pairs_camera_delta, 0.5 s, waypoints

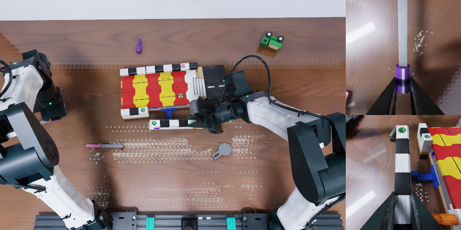R 55 23 766, -84 26 48, -9 -93 35, 22. L -381 2 802, -18 46 87, -38 -85 37, 19. Camera 794, -2 -35 -93

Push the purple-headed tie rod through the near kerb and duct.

R: position x=-2 y=-15 z=+4 rotation rx=+0.0 ry=-0.4 rz=+0.2 grip=-22 | L: position x=-1 y=-5 z=-13 rotation rx=+1.5 ry=-0.5 rz=+0.3 grip=-19
